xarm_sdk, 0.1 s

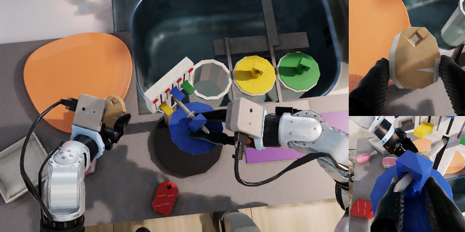R 290 -38 196, 40 85 -36, 91 -42 1, 19. L 384 113 86, 59 -46 -66, -56 -83 8, 52. Camera 163 45 803, 25 -7 -97, -28 -96 0
right.set_servo_cartesian([290.1, -37.7, 196.5, 178.4, -69.1, 66.7])
right.set_gripper_position(211)
left.set_servo_cartesian([384.1, 112.8, 85.8, 173.0, -48.2, -28.8])
left.set_gripper_position(566)

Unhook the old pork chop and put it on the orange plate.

right.set_servo_cartesian([290.1, -38.5, 195.0, 179.8, -69.0, 65.6])
right.set_gripper_position(85)
left.set_servo_cartesian([408.5, 140.2, 78.1, 176.1, -40.4, -25.0])
left.set_gripper_position(446)
